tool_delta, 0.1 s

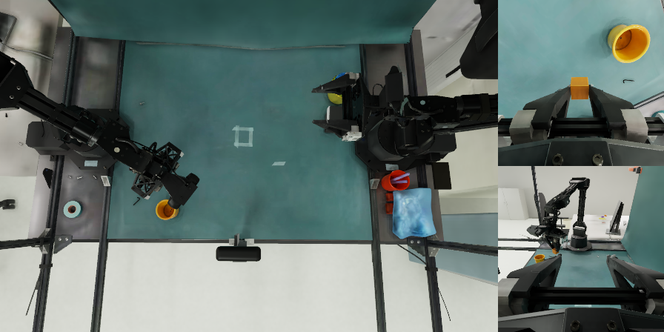R 159 635 257, -100 -2 2, 2 -2 100, 66. L -235 819 129, -4 100 1, -59 -1 -81, 24. Camera 941, 0 98 18, 100 0 0

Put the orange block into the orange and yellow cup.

L519529500500501505488
